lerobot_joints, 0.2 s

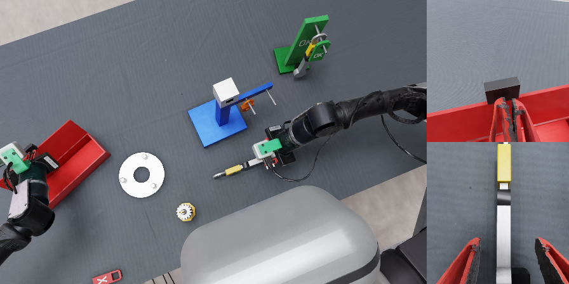R joints 13 123 -45 -24 -54 -10, 289 -158 71, 1 50 -87, 100 -3 0, 41. L joints -18 113 -60 77 60 -88, 521 411 146, 81 12 -58, 14 -99 0, 4. Camera 204 34 919, 21 -9 -97, -39 -92 0
{"right_j1.pos": 13.3, "right_j2.pos": 122.7, "right_j3.pos": -45.0, "right_j4.pos": -23.5, "right_j5.pos": -54.4, "right_j6.pos": -10.1, "right_grip.pos": 42, "left_j1.pos": -18.4, "left_j2.pos": 113.1, "left_j3.pos": -60.4, "left_j4.pos": 77.3, "left_j5.pos": 59.9, "left_j6.pos": -87.7, "left_grip.pos": 4}

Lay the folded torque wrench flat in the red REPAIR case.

{"right_j1.pos": 12.8, "right_j2.pos": 123.0, "right_j3.pos": -45.1, "right_j4.pos": -23.9, "right_j5.pos": -54.2, "right_j6.pos": -10.0, "right_grip.pos": 41, "left_j1.pos": -18.4, "left_j2.pos": 113.1, "left_j3.pos": -60.4, "left_j4.pos": 77.3, "left_j5.pos": 59.9, "left_j6.pos": -87.7, "left_grip.pos": 4}
